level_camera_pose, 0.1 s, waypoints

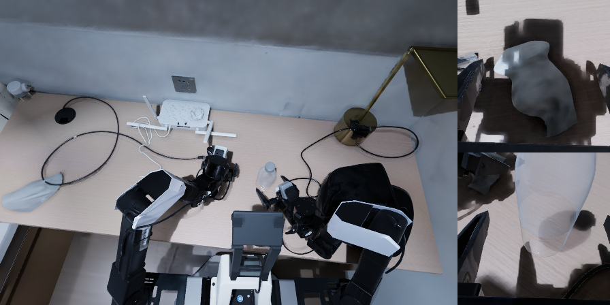R 148 808 276, -43 34 84, 89 0 46, 94. L -16 863 382, 21 63 75, 97 -1 -25, 93. Camera 902, 1 90 44, 100 -1 0
R537702319457534584589500546094 L496716345521563575597499475093

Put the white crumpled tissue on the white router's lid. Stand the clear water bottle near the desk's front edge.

R534709326458536583589499546095 L495723345520564574597499474093
